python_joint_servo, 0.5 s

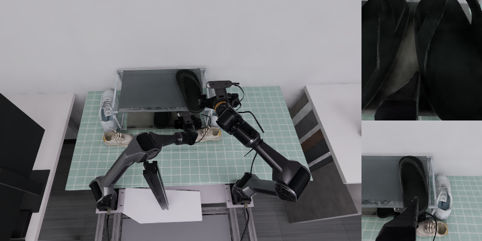R joints 44 65 -71 -41 60 52, 310 -180 365, 81 0 -58, 0 -100 0, 98. L joints -60 139 -95 74 48 -114, 399 -81 25, 78 2 -63, 3 -100 1, 93. Camera -187 -15 1040, 50 -3 -87, -4 -100 1
right.servo_j([0.762, 1.135, -1.242, -0.708, 1.052, 0.907])
right.gripper.move(0.098)
left.servo_j([-1.043, 2.430, -1.651, 1.294, 0.831, -1.994])
left.gripper.move(0.093)

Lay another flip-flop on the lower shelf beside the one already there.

right.gripper.move(0.100)
left.servo_j([-1.048, 2.427, -1.642, 1.297, 0.834, -2.005])
left.gripper.move(0.100)
